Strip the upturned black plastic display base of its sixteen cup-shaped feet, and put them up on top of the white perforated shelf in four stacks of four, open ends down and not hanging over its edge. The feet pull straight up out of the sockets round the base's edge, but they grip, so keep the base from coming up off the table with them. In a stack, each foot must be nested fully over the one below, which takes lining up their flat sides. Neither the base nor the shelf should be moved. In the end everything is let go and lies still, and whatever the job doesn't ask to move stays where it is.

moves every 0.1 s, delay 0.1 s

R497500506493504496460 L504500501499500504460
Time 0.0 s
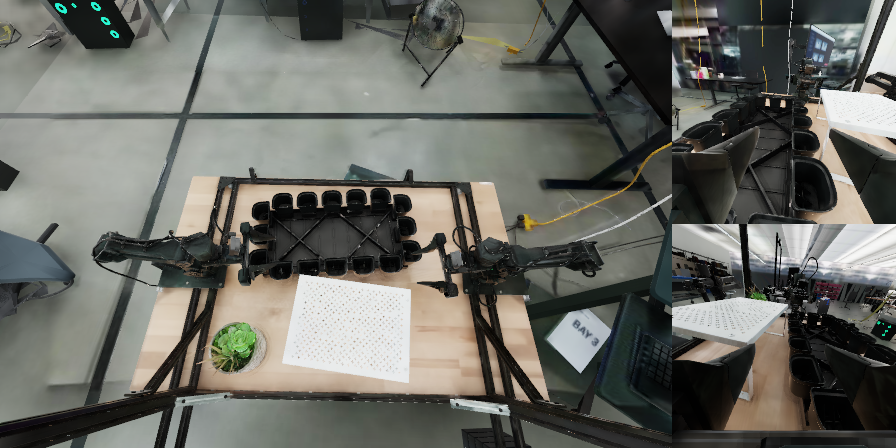C564 R557694307401513494492491599080 L456692319599509511512496401080

R494499512486508491460 L507499502498501508460
R489499517478513487469 L513500504497501513460
R486502518474516484488 L517502505496502516479
R482504520471519483500 L521502506495502518491
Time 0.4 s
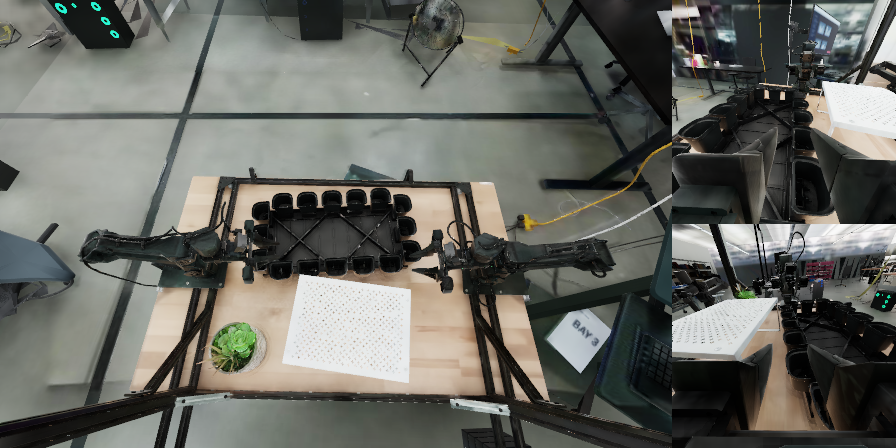C564 R555694312403525502505513599039 L459692321597523510511495401034

R479505521469520482500 L523503506495502519500
R476507521468522481500 L526504506494503520500
R475508521467523481500 L527505507494503521500
R473509521466523481500 L529506506493504522500
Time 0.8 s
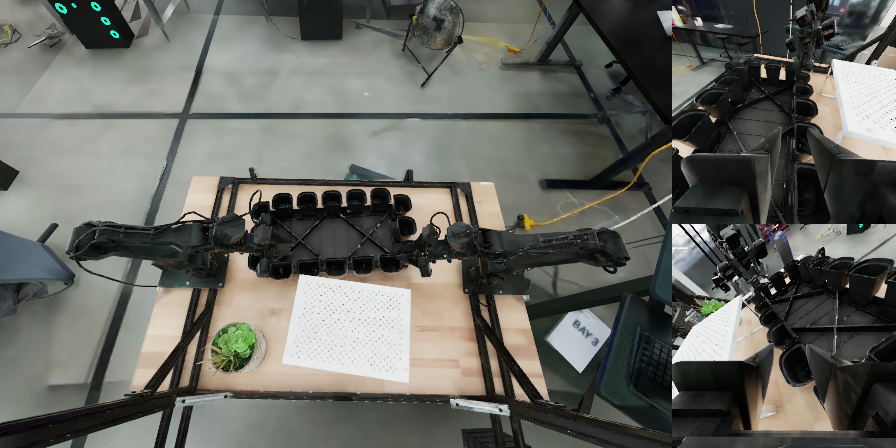C564 R547698321415552512540548578037 L469694323587549504510490401029

R472510521466524481500 L530507505494504522500
R472512519466524481500 L530509505494504522500
R473513518466525482500 L530511502494505522500
R474514517467525482500 L530511501494504521500
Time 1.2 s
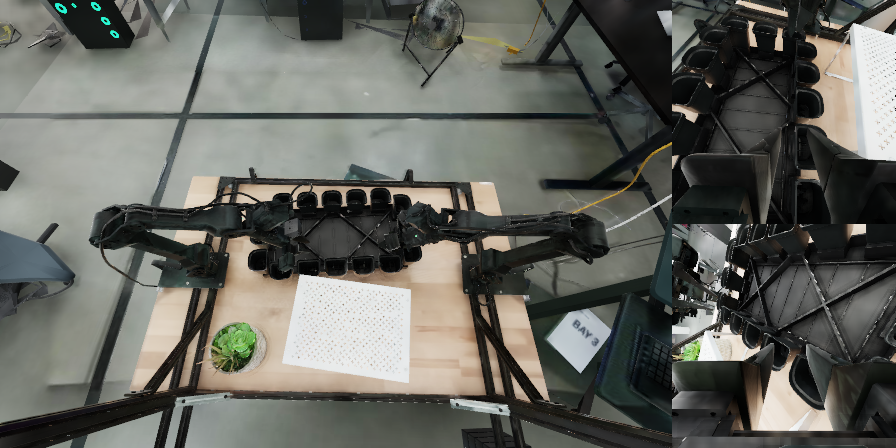C564 R536703329435576507574560531037 L482698324567574495509486401029

R475515516467525482500 L529512499494504520500
R477516514468524483500 L527513498495504519500
R479516512468524484500 L526512497495504518500
R482516509471523485500 L523512495496504516500
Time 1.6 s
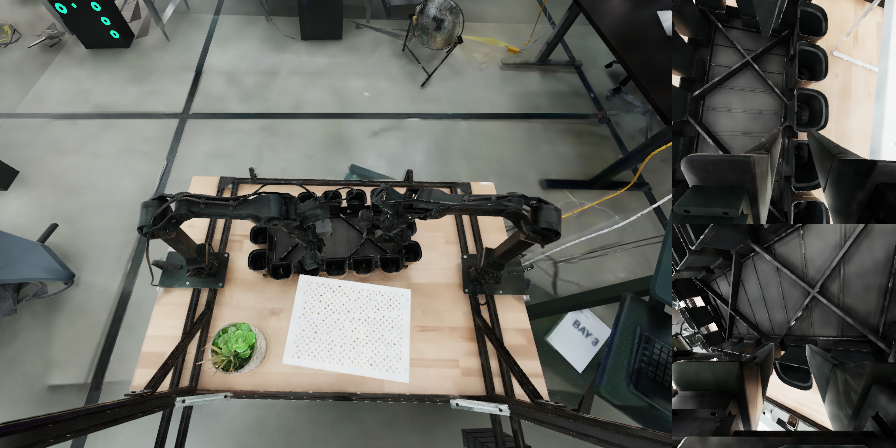C564 R527709335453588489587544476037 L493703324543589486508481402029

R484516506473522486500 L520511494497504514500
R487513504477519488500 L516509494498503511500
R490511502480515490500 L513508495498502509500
R495506501489509494500 L506504497499501505500
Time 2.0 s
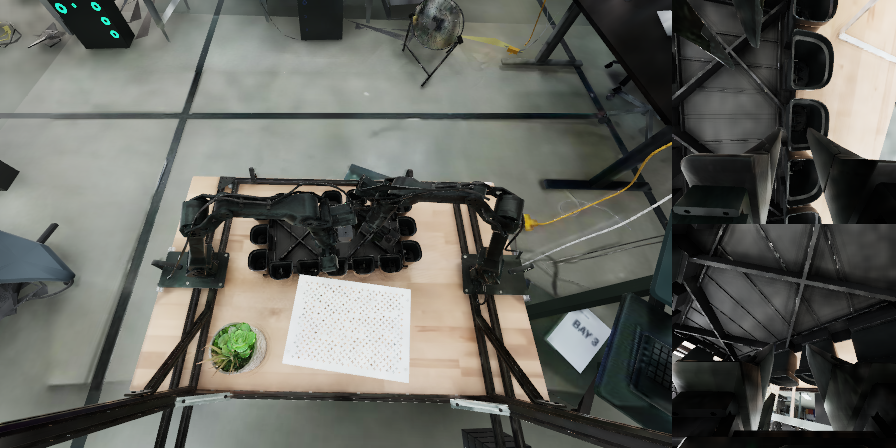C564 R521715338462587468578511438037 L502708321524595481507479402029

R498502500497503498500
hold
hold
hold
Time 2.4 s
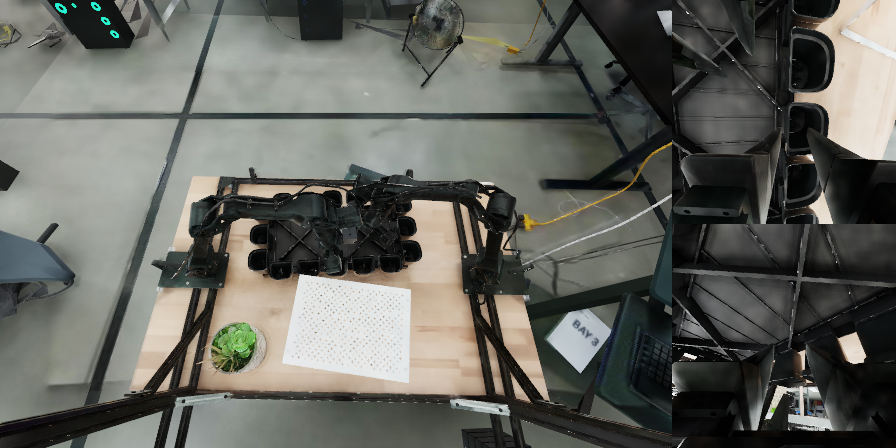C564 R520716338463587467576508436037 L502708320523596481507479403029

hold
R500504501 L499505500
R501508501 L498509500
R500516500 L499515500
R500523500 L500519499
R500527501 L500517499
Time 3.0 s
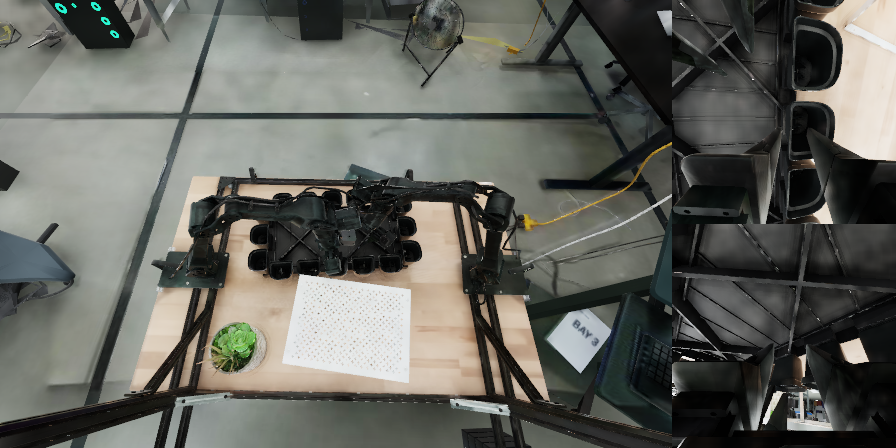C564 R520720338463587467576508436037 L502712320523595481507479403029

R500527500 L500514500
R501525500 L500507500500501500471
R500521500 L500503500500501500471
R500516500 L499501499500500501484
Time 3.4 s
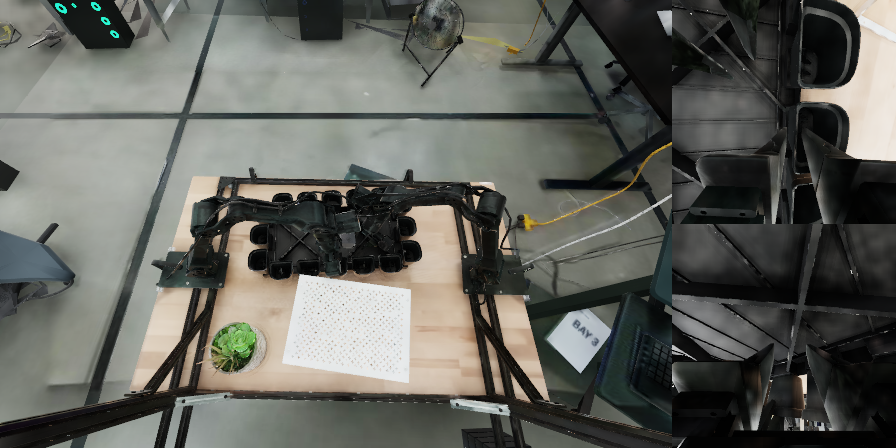C564 R520730338463587467576508436037 L502717320523595481507479403010

R500512501
R502510500499500499500
R504509499499500497500
R505509499500500497500 L500499500
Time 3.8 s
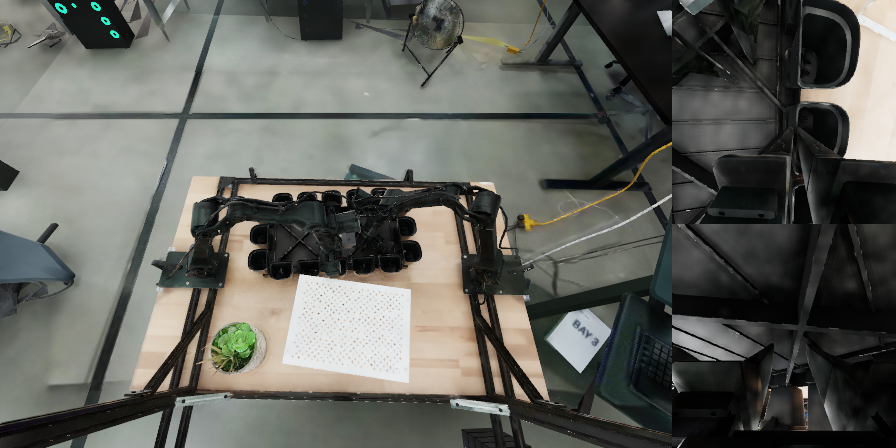C564 R520734338463586466576507436037 L502717320523596481507479402004

R507510499500500496500 L501498500500500499497
R507510498500500496500 L501495500
R507510498499500497500 L500492499
R506509499499500497500 L500487500
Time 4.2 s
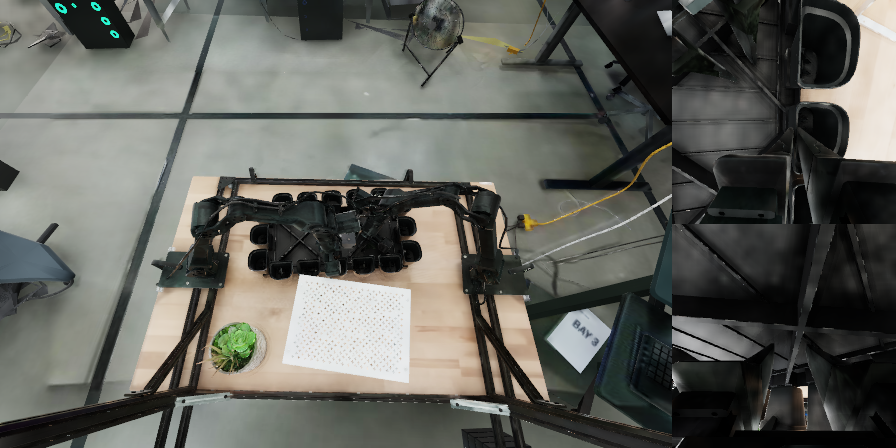C564 R520734338463586466576507436036 L502717320522596481507479402004

R505508499 L501481500
R504507499 L500475500
R504507499 L499471501500500500497
R500498500501500500500 L500468501
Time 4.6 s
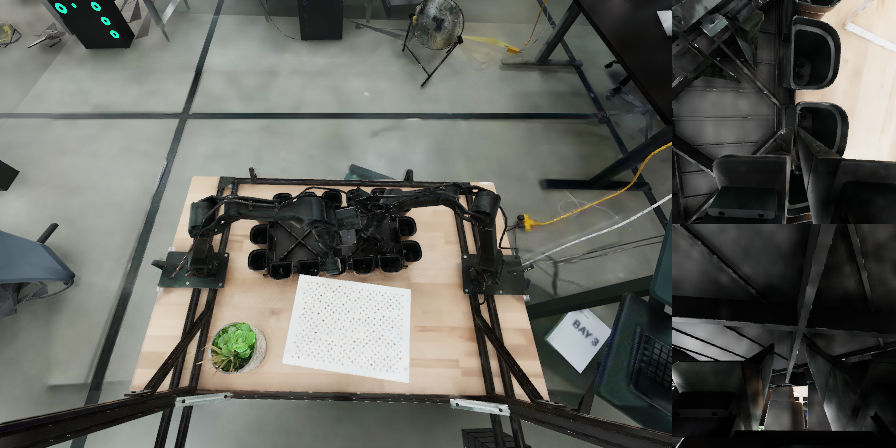C564 R520734338463586465576507436036 L502708320523596481507479402004

R496490500501499503500 L500470500
R498479500 L500471501506500498497
R500468500 L500471502512500496497
R499461500501499508500 L501473503519499494497
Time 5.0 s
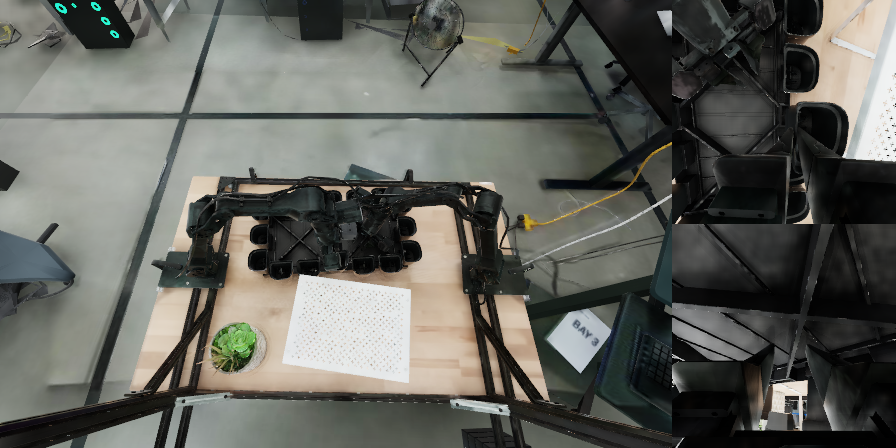C564 R520730338463587466577508436036 L502698320523596485506483402004

R499459498501498515500 L501473502523498492497
R499458499501496524500 L502476501526498491497
R499457498502495528500 L503477501528498490497
R499456498503494532500 L503478500529498490497
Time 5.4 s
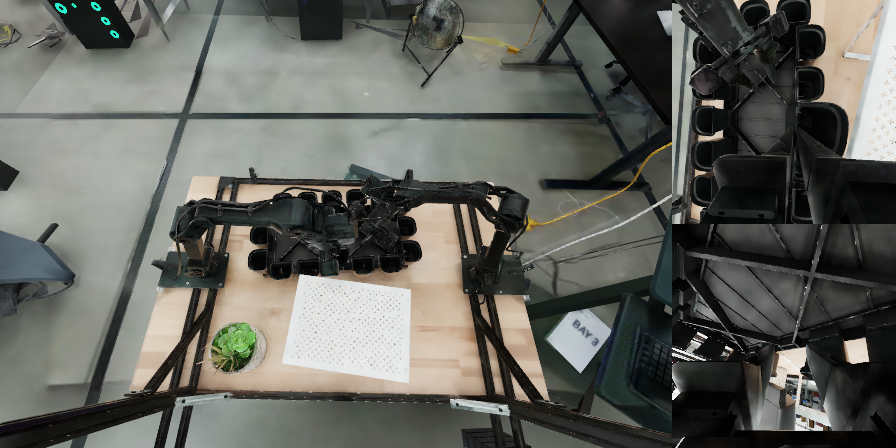C564 R520713338445576467574528439036 L502688320535592516507515401004

R500456497503494534500 L503479499529498490497
R501457496503493534500 L503480499529498490497
R501459497503493533500 L503481498528498490497
R502462498504493531500 L502483498526498491497
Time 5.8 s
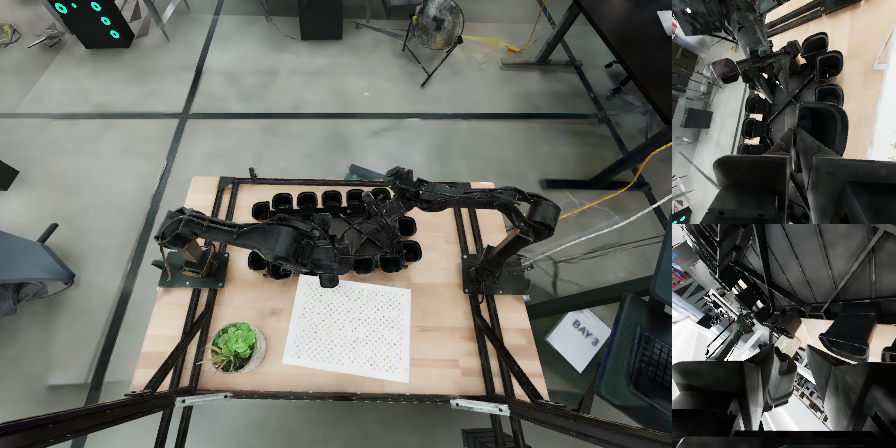C564 R519696337418546465558563448036 L504680319547572550513551415004

R503466497504493529500 L502485497525497492497
R503473498504494524500 L501488498520497493497
R503477498503495519500 L501490498517498494497
R502488499502497510500 L500495500509499497497
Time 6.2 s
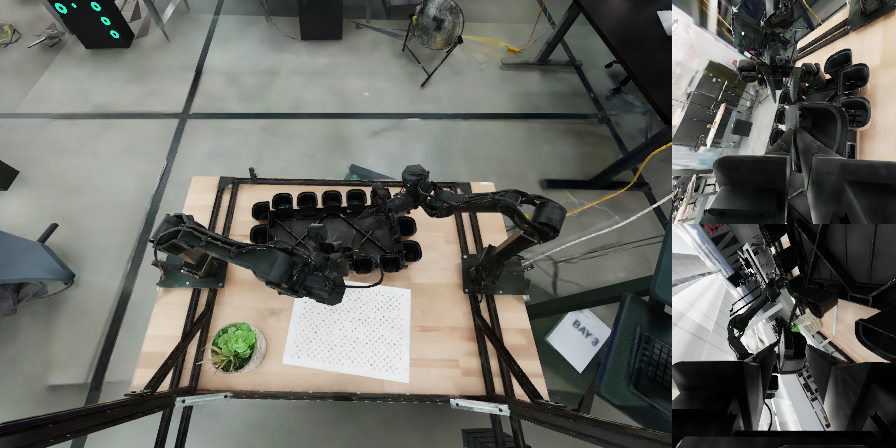C564 R519683337410515459534584457036 L505675318553547571522573435004

R501497499500499503500 L500498500503499499497
hold
hold
hold
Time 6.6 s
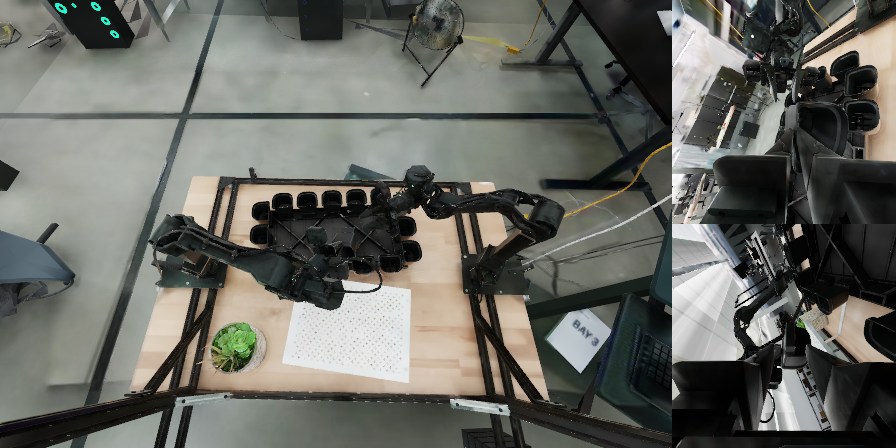C564 R519681336410510458529586458036 L505674318554542573524576439004

hold
R493502496
R486502492501500499500
R478502487
R474503485501501500500
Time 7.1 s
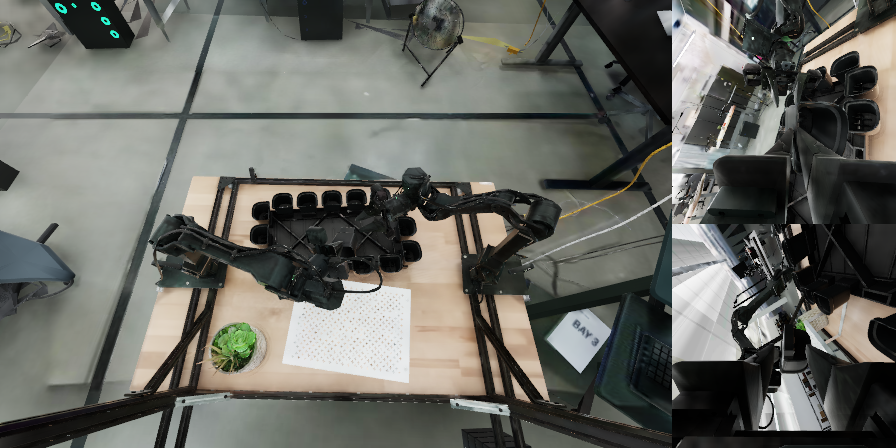C564 R514682333410512458531586459036 L505674318554542573524576439004

R479503488
R485501492
R493501497501500499464
R497499498501500499464
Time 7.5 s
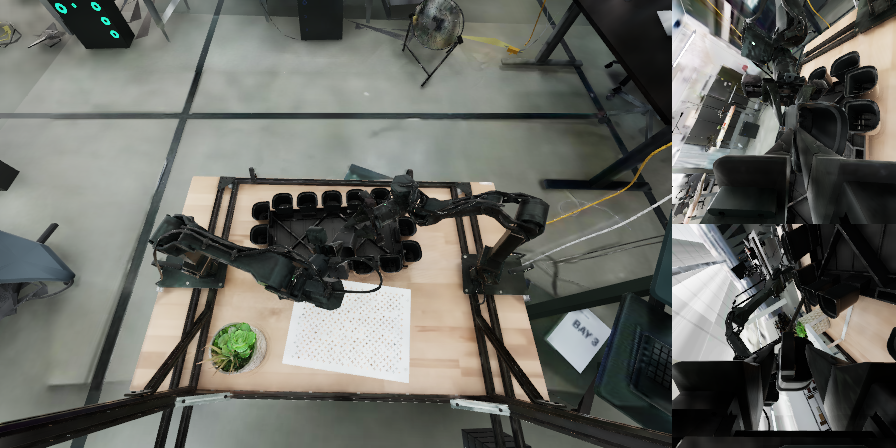C564 R508684330410512458531586459030 L505674318554542573524576439004

R499499500500500500477
R500500500500500500490
R500499500500500500490 L500500500500500500525
R499499500500500501490 L500500500500500500525
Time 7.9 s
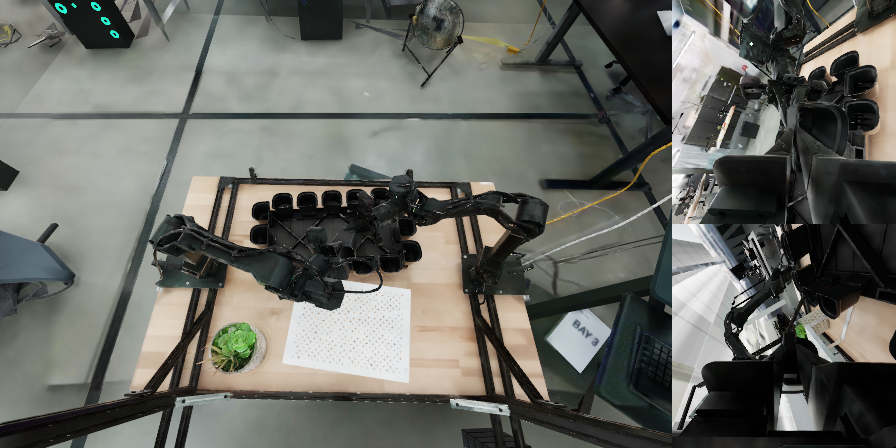C564 R507684330410513459531586460011 L505674318554542573523576439006

R500500501 L499499497500500500519
L498498495
R501502504 L496496489
R501502506 L495496484
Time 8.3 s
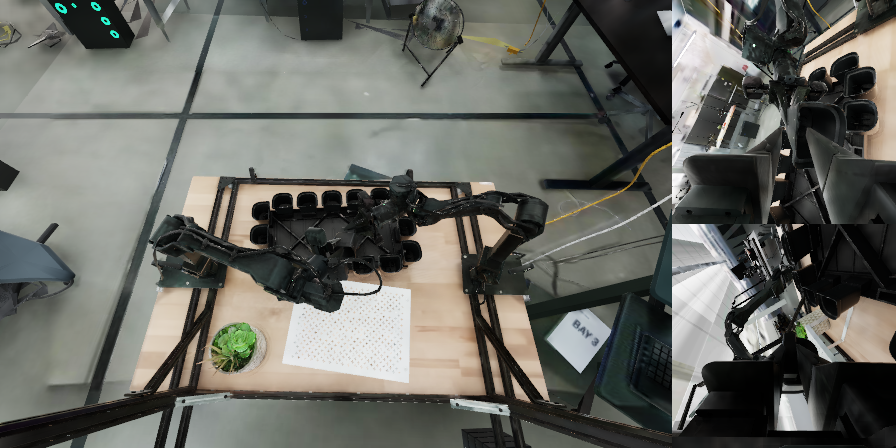C564 R507684330410513459531586460011 L504673316554542573524576439027

R504499499509498502490 L491500486495502503500
R506495490518495504490 L487505491490502505500
R507489478527492508490 L483512497484502507500
R508487474531491509490 L481516498480503509500
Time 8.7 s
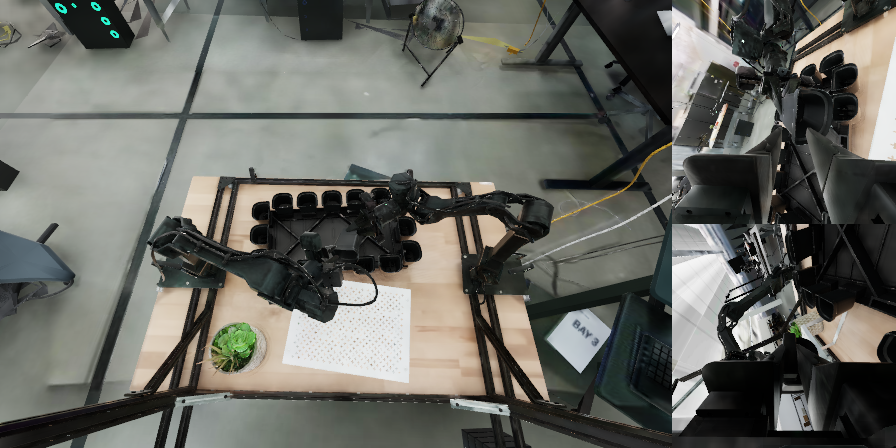C564 R509683328412517457530592476011 L500674312552551568519571432027

R507485467535489510490 L481522502477502510500
R506483464537489510490 L482525503476502511500
R504483459539488510490 L482528506475501512500
R503483458540488510490 L483530506474501513500
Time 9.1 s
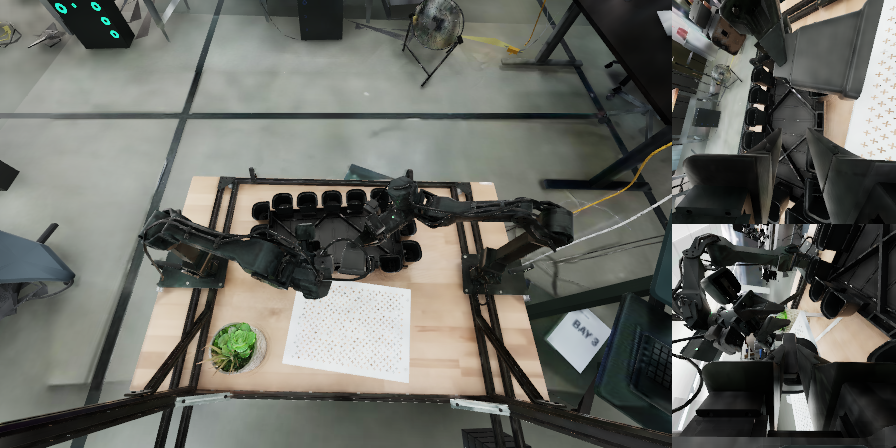C564 R511676315417531454519594527011 L492682313544576548510549413027

R502487458541488510490 L484532508474500513500
R502489457542487509490 L484532507474500512500
R501494459541488509490 L485531506475500511500
R501497461540488509490 L486531505476501512500
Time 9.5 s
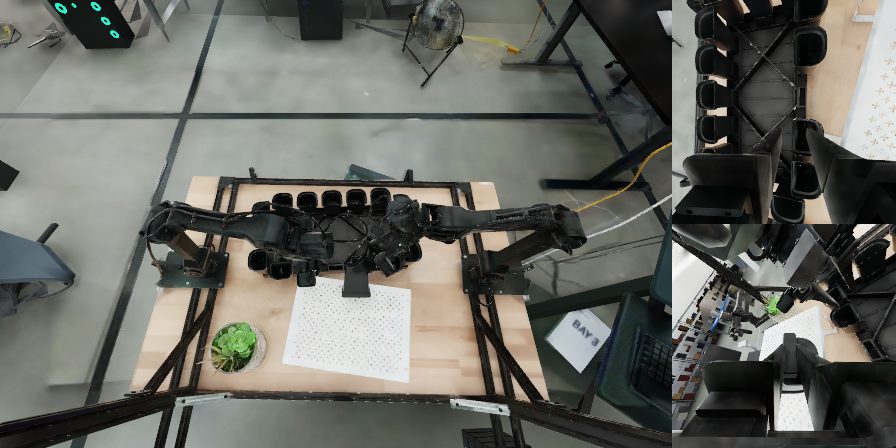C564 R511671297421548461500563577011 L486694317528595517505516401027

R500502465538488508490 L488529504478500511500
R499505468536489506490 L488527502479500510500
R499508475530491505490 L490523501483500508500
R499509480525493504490 L492519499486500506500
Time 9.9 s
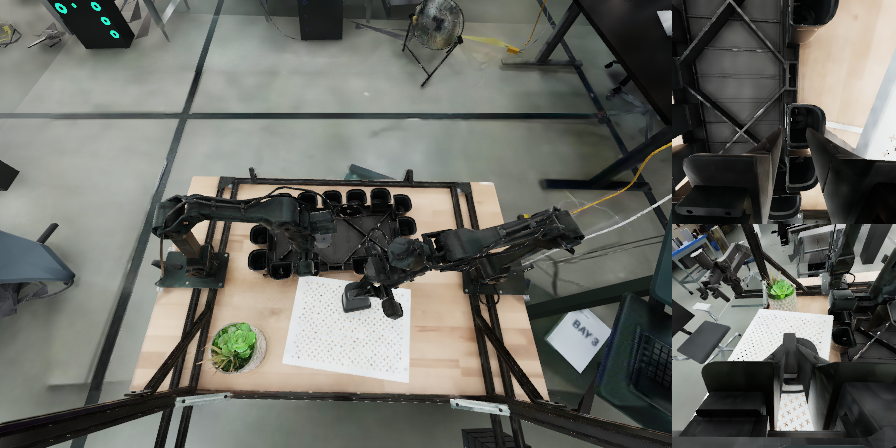C564 R511672282423560477479511597011 L481706319512598485506485401027

R498506490513497503490 L495511498493500504500
R498501497504499501490 L498504499
hold
hold
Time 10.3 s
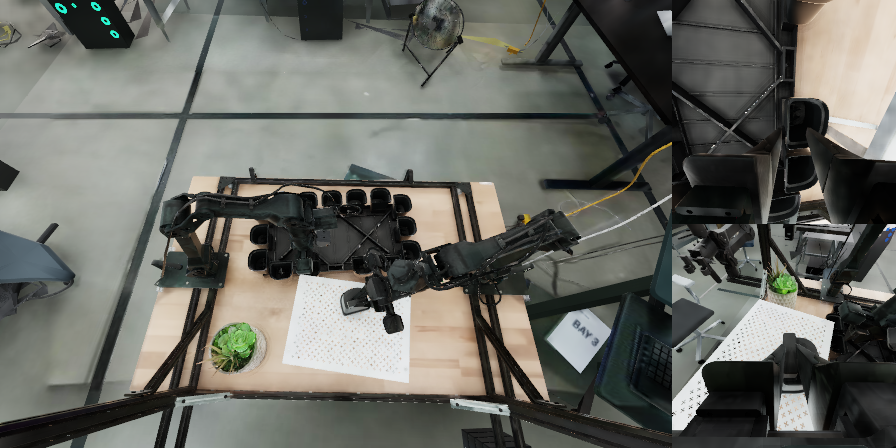C564 R511673280423561482476499597011 L479708319509598480507480402027

hold
hold
hold
hold
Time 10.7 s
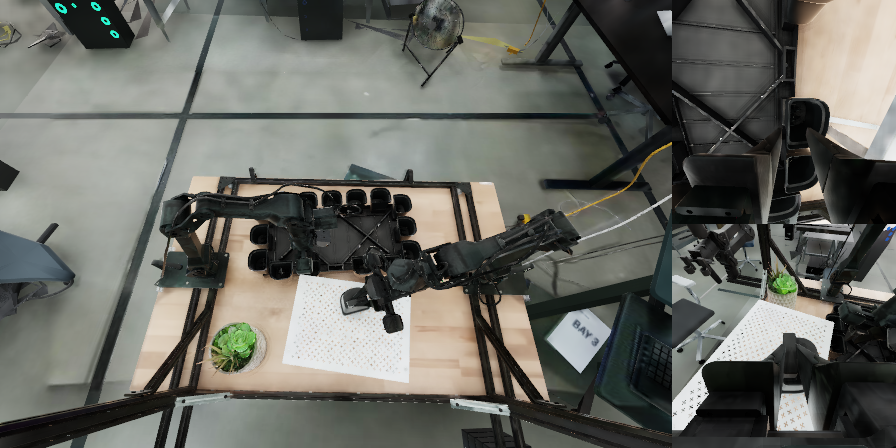C564 R511673280423561481476499597011 L479708319508598480507480402027

hold
R500505499 L500505499
R499509499 L499510499
R499513499 L500516500
R499513500 L500520500
R500509500501500500526 L500518500
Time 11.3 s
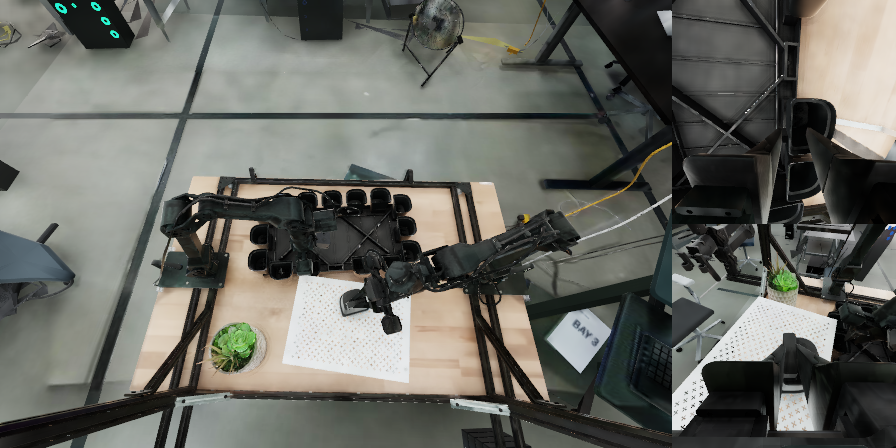C564 R511677279423561481476499597011 L479713319508598480507480402027

R500503500500500500526 L501514500
R500500500500500500521 L500508500499501500473
L499503500499501500473
L499501500500500500484
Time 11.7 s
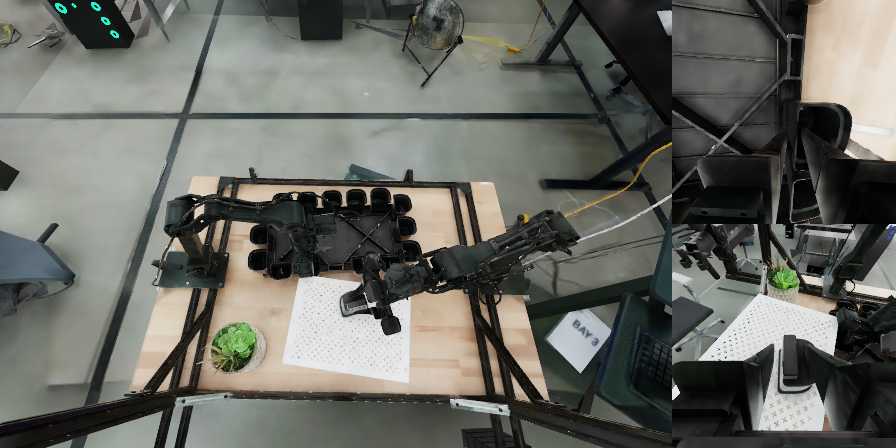C564 R511679279423561481476499597036 L479717319508598479507479402010

hold
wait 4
R503494501
R506489502
R510477503
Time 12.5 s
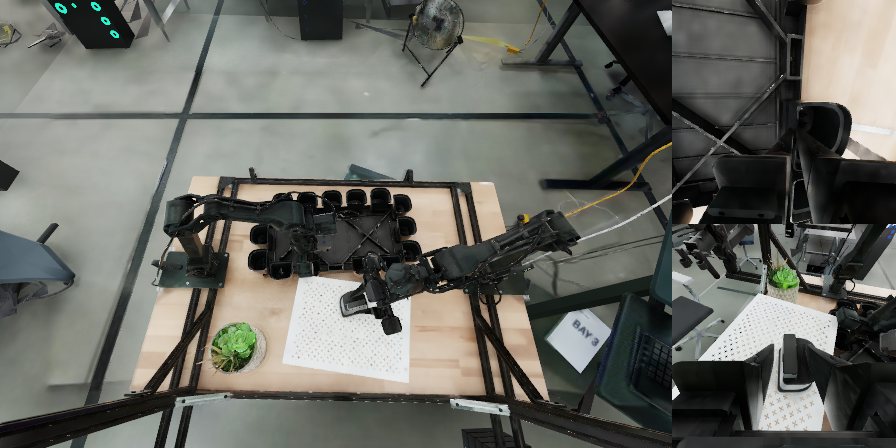C564 R512677279424562481476499597036 L479717319509597479506479402004

R512471504
R512479514501496499500
R510491523503492498500
R508506534505487496500
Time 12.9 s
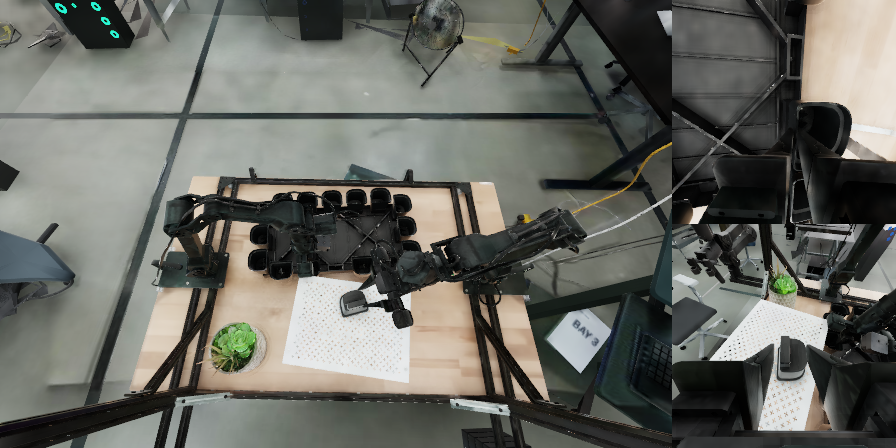C564 R516669283425563480473499596036 L479717319509597479506479402004

R506514538506484495500
R504525545506481495500
R502532547506480495500
R500540551506479495500
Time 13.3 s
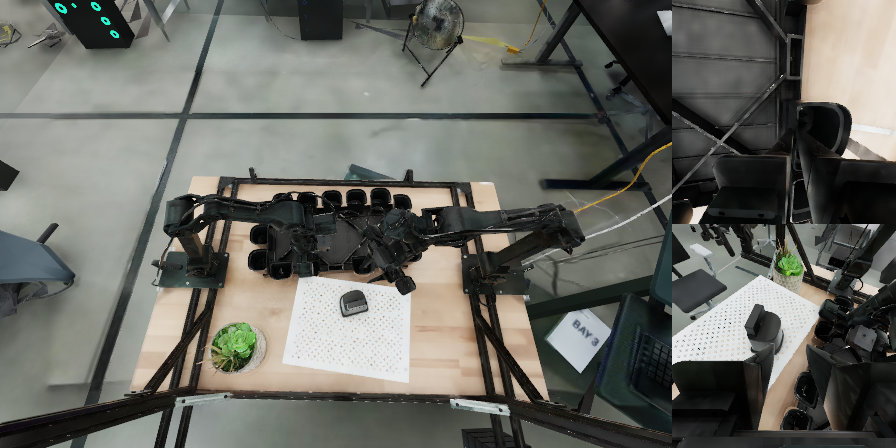C564 R518676299436570468451495587036 L479717319509597479506479402004

R498542552506478496500
R495547552506478496500
R493549551506478496500
R490550547505478495500
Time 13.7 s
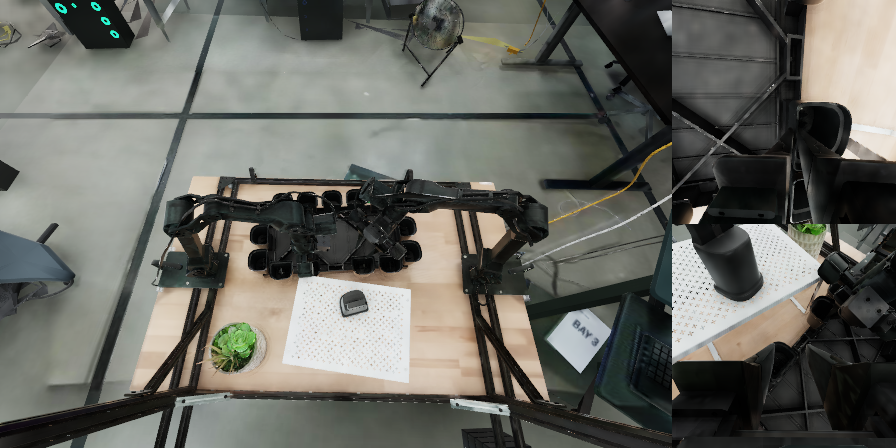C564 R518697323455577455425495565036 L479717319509597479506479402004

R487549545505479495500
R484548539505481495500
R481546534505483495500
R482543527505486495500
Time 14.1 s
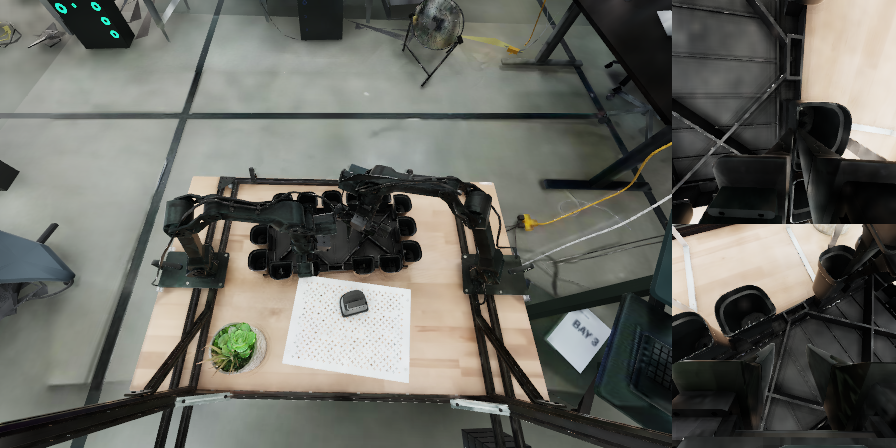C564 R514714337473582449410498544036 L479717319509597479506479402004

R485540521505488496500
R491535511503494498500
R497530504
R499521501
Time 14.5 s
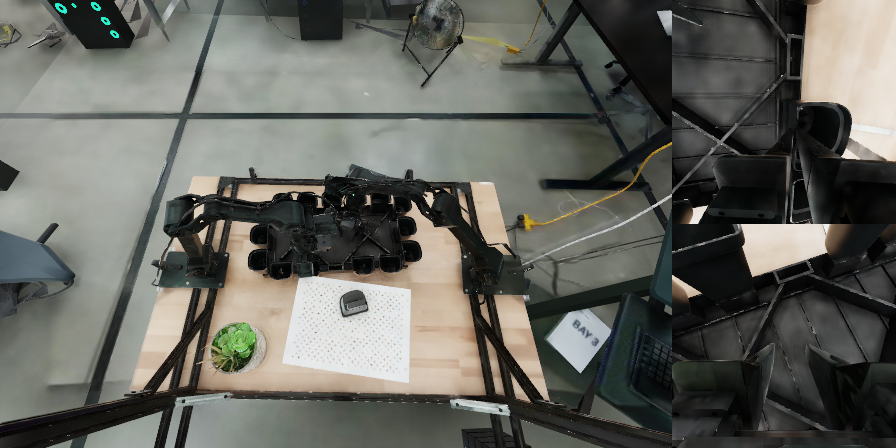C564 R509729344484585450405500532036 L479717319509597479506479402004

R499514500
R501509500500500499500
R504509500
R504509500500500497500 L501499500
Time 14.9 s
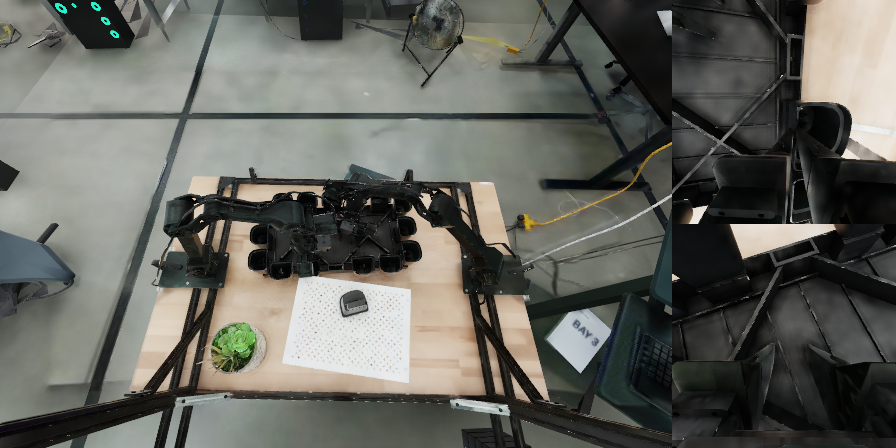C564 R509734344483585450405500532036 L479717319509597479506479402004

R506512499500500496500 L501499500
R505512500500500497500 L501495500
R505511499500499497500 L501493500
R505510500500500497500 L501487500
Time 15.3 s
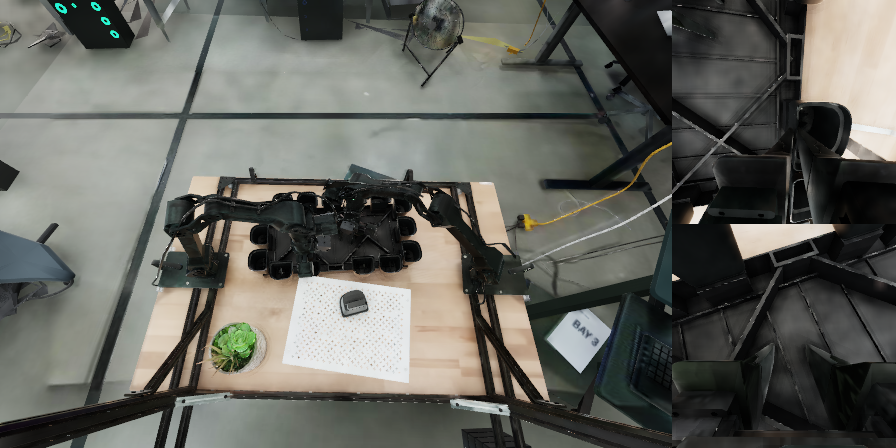C564 R509734344483584449405500532036 L479717319508598480506479402004

R505510500500500497500 L501481500
R504508499500500497500 L500475500
R503506499 L500471500
R500497499500500500500 L500470500
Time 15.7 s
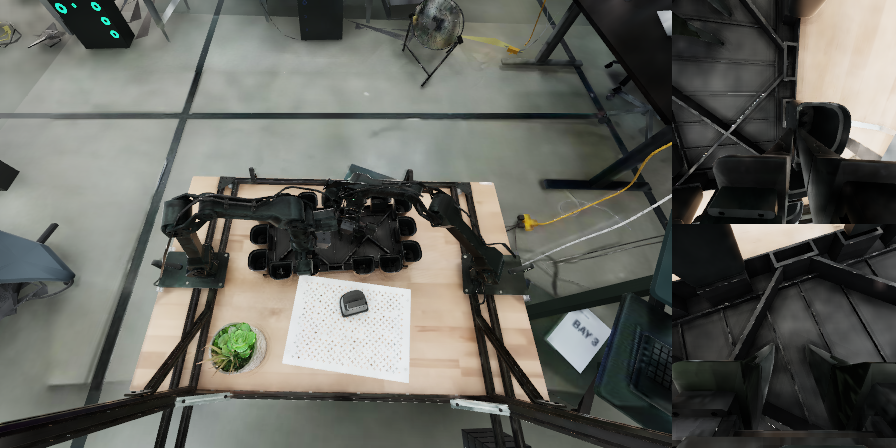C564 R509734344483584449405500532036 L479710319508598480507479402004

R497489500500500502500 L499470499
R499478500 L503469501496497496497
R500468500 L506469502492494492497
R501460496503498507500 L509469503488491488497
